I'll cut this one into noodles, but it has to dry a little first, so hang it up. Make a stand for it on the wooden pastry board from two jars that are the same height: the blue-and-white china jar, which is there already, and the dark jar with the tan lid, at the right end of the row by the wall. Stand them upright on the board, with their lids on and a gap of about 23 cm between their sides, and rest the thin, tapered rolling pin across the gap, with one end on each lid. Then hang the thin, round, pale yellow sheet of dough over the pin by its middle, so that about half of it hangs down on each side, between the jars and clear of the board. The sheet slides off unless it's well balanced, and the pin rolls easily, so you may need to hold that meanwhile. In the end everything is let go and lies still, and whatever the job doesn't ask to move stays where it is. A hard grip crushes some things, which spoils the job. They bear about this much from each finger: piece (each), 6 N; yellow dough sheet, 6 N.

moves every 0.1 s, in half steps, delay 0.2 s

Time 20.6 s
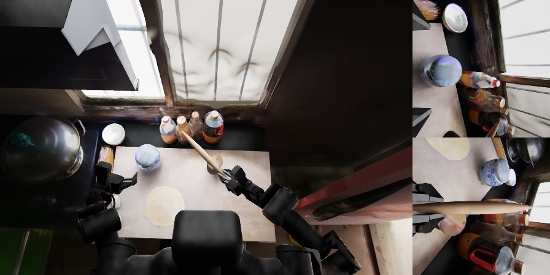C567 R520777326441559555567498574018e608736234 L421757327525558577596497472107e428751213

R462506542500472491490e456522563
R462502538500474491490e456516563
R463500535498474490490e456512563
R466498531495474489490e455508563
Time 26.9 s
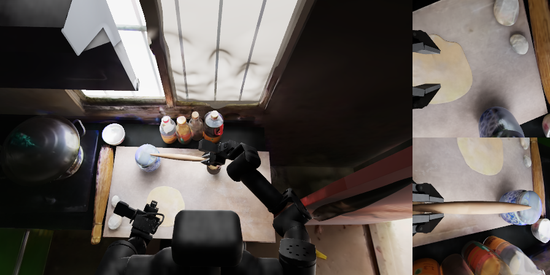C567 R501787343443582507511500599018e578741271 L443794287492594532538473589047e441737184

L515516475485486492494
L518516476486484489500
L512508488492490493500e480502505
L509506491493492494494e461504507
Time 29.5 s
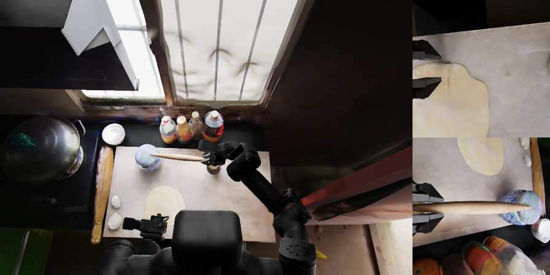C567 R501787343443582507511500599018e578741271 L452812273501599511508489599028e426738188

L502510499
L502510499
L501512497e485502511
L502512499e482502513
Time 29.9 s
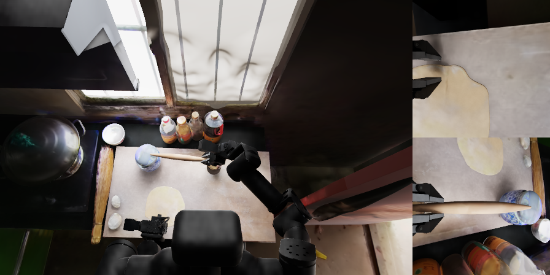C567 R501787343443582507511500599018e578741271 L452815272501599511509489599028e422739190

L500506500
hold
hold
hold
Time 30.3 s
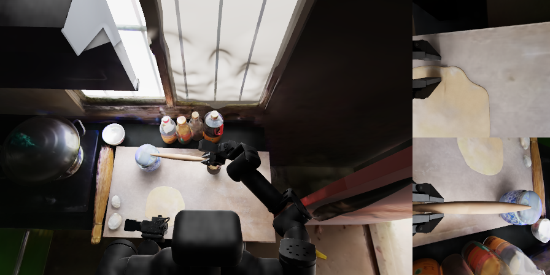C567 R501787343443582507511500599018e578741271 L452816272501599510509489599028e420739192

L501498502
hold
L500498500500500500481
L500498500500500500481
L500498500500500500487
hold
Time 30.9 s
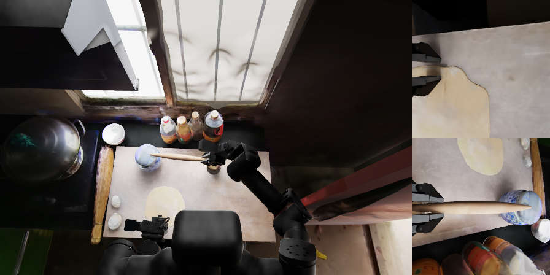C567 R501787343443582507511500599018e578741271 L452816272501599511509489599017e420739192

hold
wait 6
L501484515
L502466528
L507434557515500499500
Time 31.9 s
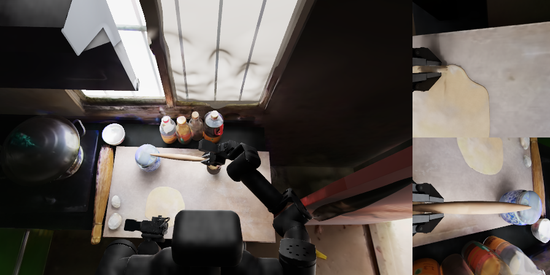C567 R501787343443582507511500599018e578741271 L452816272501599511508489599011e420739192

L510410573528500498500
L513400574531500496500
L514402571531500496500
L514402571530502497500
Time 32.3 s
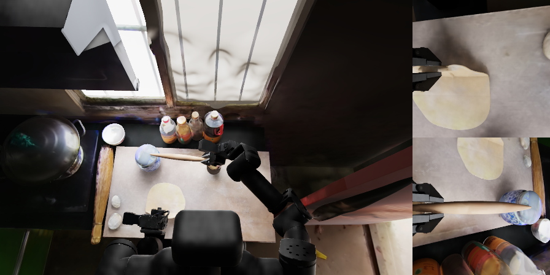C567 R501787343443582507511500599018e578741271 L454802282502598521509479597011e420740194

L514402571530502497500
L513400574531502496500
L514400573531500494500
L513398574531500496500
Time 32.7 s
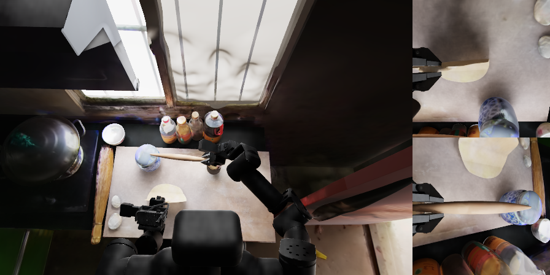C567 R501787343443582507511500599018e578741271 L456783296503591541509459591010e421743198

L513398574533502495500
L513396574533502495500
L513396574531500496500
L513394574531500496500
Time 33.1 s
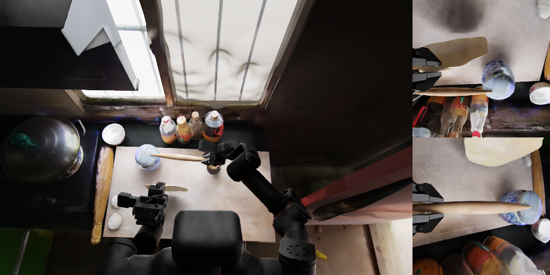C567 R501787343443582507511500599018e578741271 L458763310506580559509440580010e422747205

L513394575533502495500
L509412562527502496500
L508428549519500498500
L506440541514498498500e499510569
